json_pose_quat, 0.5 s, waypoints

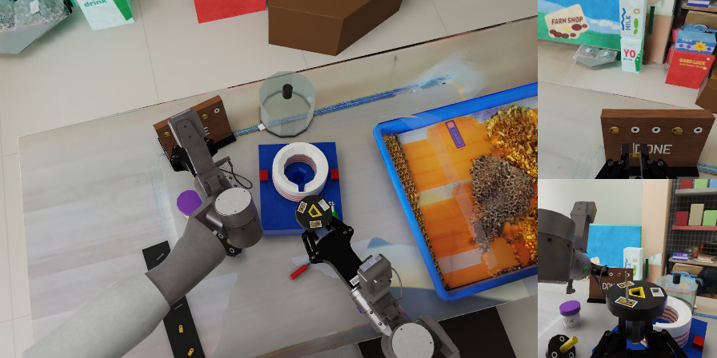R 374 -121 145, 95 31 1, 31 -95 0, 20. L 614 52 102, 87 16 -46, 18 -98 1, 12. Camera 160 26 985, 34 -11 -93, -31 -95 0
{"right": {"position": [0.374, -0.121, 0.145], "rotation": [0.112, -0.697, -0.108, -0.700], "gripper": 0.020}, "left": {"position": [0.614, 0.052, 0.102], "rotation": [0.045, -0.852, -0.080, -0.515], "gripper": 0.012}}

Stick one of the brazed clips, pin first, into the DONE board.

{"right": {"gripper": 0.000}, "left": {"position": [0.625, 0.051, 0.104], "rotation": [0.055, -0.852, -0.094, -0.511], "gripper": 0.004}}
